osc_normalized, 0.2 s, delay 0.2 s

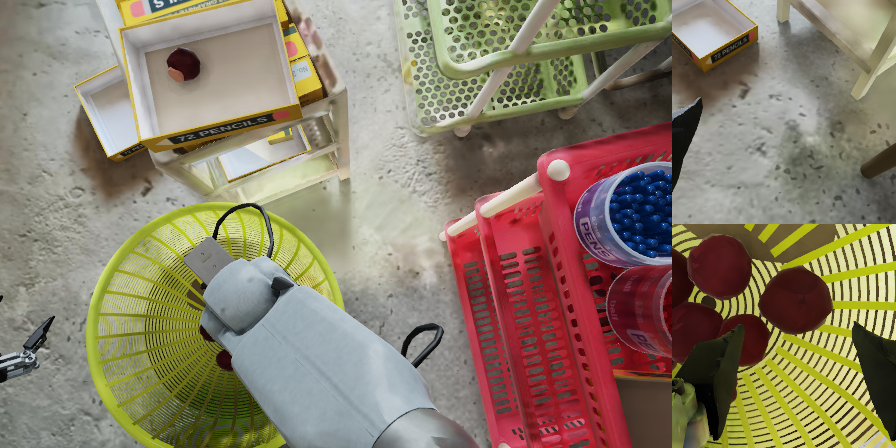R 426 -46 367, 1 18 -98, 72 -68 -12, 52. L 409 307 407, 76 -27 -59, -30 -95 5, 92. Camera 441 -205 1160, 14 3 -99, 1 -100 -3

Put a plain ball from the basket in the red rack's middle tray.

[-0.013, 0.014, -0.118, -0.001, 0.006, 0.001, -0.11, 0.000, 0.000, 0.000, 0.000, 0.000, 0.000, -1.00]
